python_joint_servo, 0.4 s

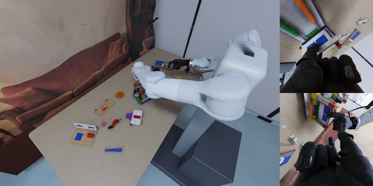R joints -132 -49 99 -117 0 -8 -5, 364 -230 199, 36 93 3, -89 34 29, 25, tips 8 -131 189, 6 -165 191, -6 -136 119, 4 -135 105, 26 -135 103. L joints 19 -88 13 -40 95 -41 59, 415 -116 106, -22 3 -97, -30 -95 4, 3, tips 26 145 184, 23 160 180, -2 143 106, 14 142 90, 39 133 86. Camera 75 610 843, 39 -54 -75, -81 -59 0
right.servo_j([-2.307, -0.849, 1.726, -2.050, 0.007, -0.148, -0.084])
right.gripper.move(0.025)
right.move_thumb(0.008, -0.131, 0.189)
right.move_index(0.006, -0.165, 0.191)
right.move_middle(-0.006, -0.136, 0.119)
right.move_ring(0.004, -0.135, 0.105)
right.move_little(0.026, -0.135, 0.103)
left.servo_j([0.326, -1.541, 0.219, -0.704, 1.661, -0.707, 1.033])
left.gripper.move(0.003)
left.move_thumb(0.026, 0.145, 0.184)
left.move_index(0.023, 0.160, 0.180)
left.move_middle(-0.002, 0.143, 0.106)
left.move_ring(0.014, 0.142, 0.090)
left.move_little(0.039, 0.133, 0.086)

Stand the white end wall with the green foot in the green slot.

right.gripper.move(0.028)
right.move_thumb(0.009, -0.132, 0.188)
right.move_index(0.007, -0.164, 0.190)
left.servo_j([0.326, -1.542, 0.219, -0.704, 1.661, -0.708, 1.033])
left.gripper.move(0.016)
left.move_thumb(0.022, 0.141, 0.187)
left.move_index(0.022, 0.164, 0.183)
